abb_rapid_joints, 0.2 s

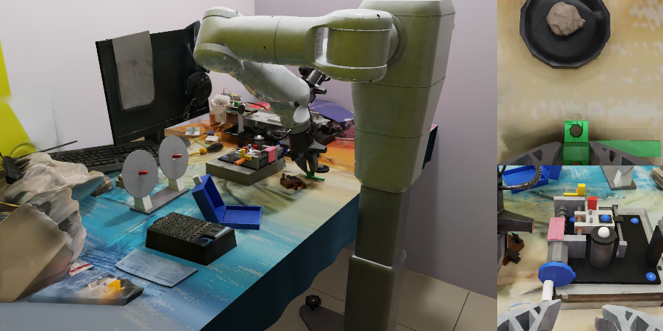R joints -143 25 108 -88 74 -25 60, 385 -236 169, 4 83 -56, 100 -6 -1, 26. L joints -3 -78 34 -107 -88 37 1, 246 -99 20, -10 -34 -94, -100 4 9, 13. Camera -335 999 522, 55 -75 -36, -81 -59 -1
T_ROB_R: MoveAbsJ [-143.4,25.2,108.3,-88.2,74.2,-25.1,59.6], vmax, fine, tool0;
T_ROB_R: g_MoveTo 26.0;
T_ROB_L: MoveAbsJ [-2.9,-77.5,34.4,-107.0,-87.7,37.2,1.3], vmax, fine, tool0;
T_ROB_L: g_MoveTo 13.4;

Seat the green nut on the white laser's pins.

T_ROB_R: g_MoveTo 26.1;
T_ROB_L: MoveAbsJ [-4.4,-76.9,33.3,-108.4,-88.9,38.3,1.4], vmax, fine, tool0;
T_ROB_L: g_MoveTo 5.7;
